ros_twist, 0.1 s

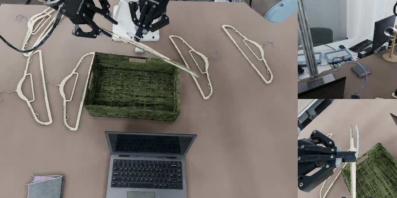R 428 -81 399, -6 67 -74, 76 -45 -47, 36. L 462 -2 399, 76 -45 -47, -51 -86 0, 2. Camera 855 -11 824, -42 7 -91, 5 100 5

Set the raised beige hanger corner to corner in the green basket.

right_twist: {linear: {x: 0.000, y: 0.000, z: 0.000}, angular: {x: 0.00, y: 0.00, z: 0.00}}
right_gripper: {position: 0.036}
left_twist: {linear: {x: 0.000, y: 0.000, z: 0.000}, angular: {x: 0.00, y: 0.00, z: 0.00}}
left_gripper: {position: 0.000}
